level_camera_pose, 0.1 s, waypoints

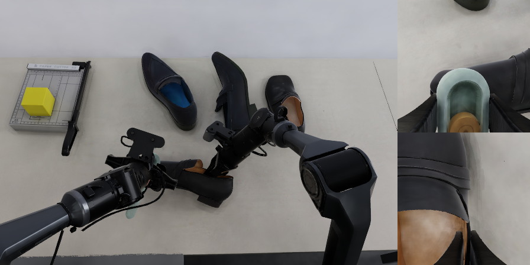R 57 810 303, -60 74 -30, 42 61 67, 5. L -94 722 287, 10 85 52, 94 10 -34, 42. Camera 859, 3 88 47, 100 -4 0
R514702326440574470542561567005 L476681322510585552594510466042

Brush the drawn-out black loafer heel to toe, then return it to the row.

R514702326440574470542561567000 L483679319512582556592512463000
